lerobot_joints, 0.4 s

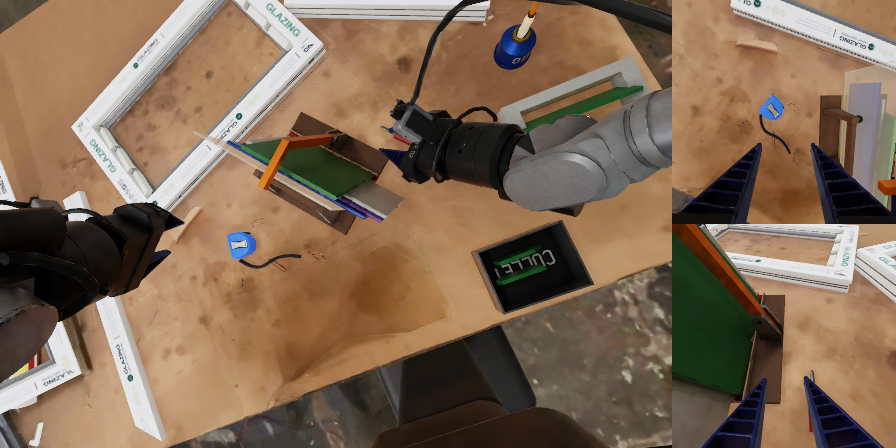R joints 82 -155 -47 -112 49 31 60, 459 -125 80, 64 56 -53, 65 -76 -2, 39. L joints -100 81 -75 -108 95 83 -1, 418 238 251, 27 6 -96, 58 -80 12, 51. Camera 258 -78 692, 16 17 -97, -39 -89 -22
{"right_j1.pos": 81.8, "right_j2.pos": -155.5, "right_j3.pos": -47.4, "right_j4.pos": -111.9, "right_j5.pos": 49.0, "right_j6.pos": 30.9, "right_j7.pos": 60.4, "right_grip.pos": 37, "left_j1.pos": -99.7, "left_j2.pos": 80.7, "left_j3.pos": -74.9, "left_j4.pos": -107.9, "left_j5.pos": 94.8, "left_j6.pos": 82.7, "left_j7.pos": -1.0, "left_grip.pos": 49}

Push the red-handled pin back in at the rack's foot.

{"right_j1.pos": 84.0, "right_j2.pos": -155.1, "right_j3.pos": -45.6, "right_j4.pos": -110.9, "right_j5.pos": 48.1, "right_j6.pos": 32.8, "right_j7.pos": 59.8, "right_grip.pos": 38, "left_j1.pos": -99.7, "left_j2.pos": 80.7, "left_j3.pos": -74.9, "left_j4.pos": -107.9, "left_j5.pos": 94.8, "left_j6.pos": 82.7, "left_j7.pos": -1.0, "left_grip.pos": 50}
